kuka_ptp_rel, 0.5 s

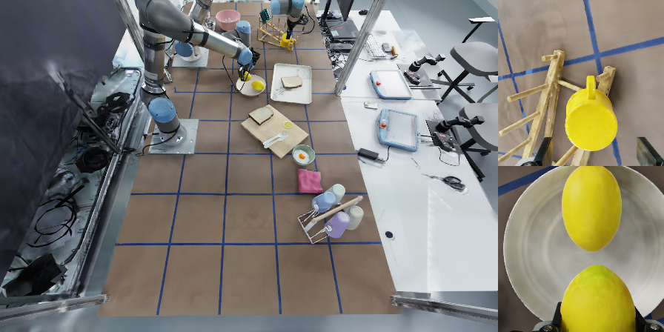R joints 124 -69 105 -127 -91 54, 397 59 76, 0 0 -100, -34 -94 0, 57. L joints -85 -125 -79 -63 120 18, 709 435 148, 0 51 -86, -21 -84 -50, 78. Camera 423 -1126 1010, 1 49 -87, 100 0 1

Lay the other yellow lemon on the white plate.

R: PTP_REL {A1 -0.05, A2 1.18, A3 0.87, A4 -2.06, A5 -0.01, A6 -0.05}
R: GRIP(16.7)
L: GRIP(77.6)
